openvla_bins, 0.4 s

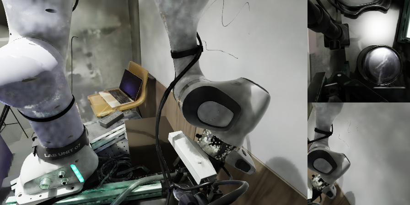R 81 264 447, -39 86 31, -37 -46 81, 89. Camera 499, 0 -87 -49

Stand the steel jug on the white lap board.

129 128 127 128 128 128 140
